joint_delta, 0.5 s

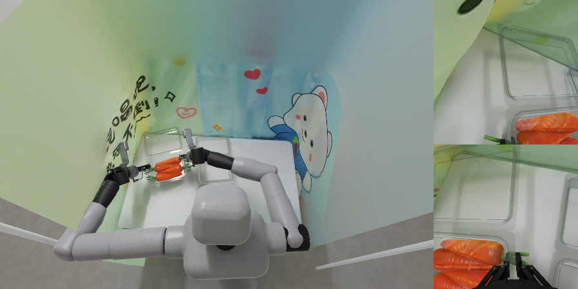R joints 67 -2 -84 -68 124 22 -56, 488 198 115, 40 37 -84, 25 -93 -28, 8. L joints 17 85 4 -102 -117 34 15, 430 396 112, 52 -23 -82, 16 -92 36, 8. Camera -103 30 1259, 50 -1 -86, -3 -100 0

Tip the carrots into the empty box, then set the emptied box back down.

R499556516396462461471492 L593441342443553523535492
